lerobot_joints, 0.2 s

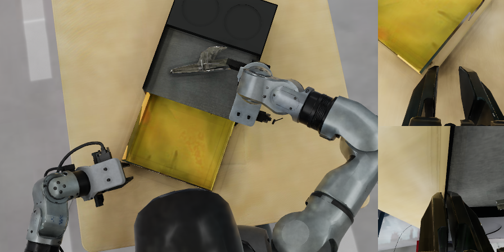R joints -77 -63 73 -6 -34 -4 72, 321 -183 82, 33 -20 -92, 53 85 0, 2. L joints -4 55 -7 -23 -7 18 -67, 183 115 43, 7 -71 -70, -100 -7 -3, 21. Camera 110 0 968, 15 -3 -99, -21 -98 0
{"right_j1.pos": -77.2, "right_j2.pos": -63.4, "right_j3.pos": 72.7, "right_j4.pos": -5.7, "right_j5.pos": -34.1, "right_j6.pos": -4.4, "right_j7.pos": 71.9, "right_grip.pos": 3, "left_j1.pos": -3.8, "left_j2.pos": 54.8, "left_j3.pos": -6.9, "left_j4.pos": -23.5, "left_j5.pos": -7.5, "left_j6.pos": 17.7, "left_j7.pos": -67.3, "left_grip.pos": 25}

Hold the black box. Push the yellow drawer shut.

{"right_j1.pos": -77.2, "right_j2.pos": -63.4, "right_j3.pos": 72.7, "right_j4.pos": -5.7, "right_j5.pos": -34.1, "right_j6.pos": -4.4, "right_j7.pos": 71.9, "right_grip.pos": 0, "left_j1.pos": -18.9, "left_j2.pos": 49.4, "left_j3.pos": -16.5, "left_j4.pos": -16.2, "left_j5.pos": -5.0, "left_j6.pos": 24.6, "left_j7.pos": -67.9, "left_grip.pos": 25}
